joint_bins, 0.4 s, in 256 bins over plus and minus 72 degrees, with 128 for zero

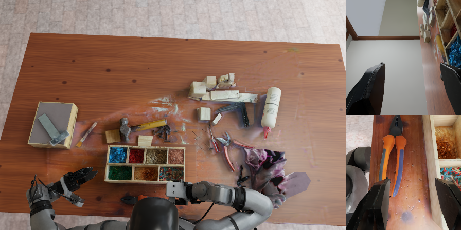R joints -49 -67 32 -57 79 60 11, 134 -17 110, -2 69 -73, 100 -1 -4, 49. L joints 17 85 14 26 86 -76 89, 192 259 159, 52 -86 0, -2 0 -100, 60. Camera 67 -22 1092, 35 1 -94, 5 -100 1

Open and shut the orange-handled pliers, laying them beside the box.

127 129 127 129 129 130 128 158 128 128 128 128 128 128 128 191
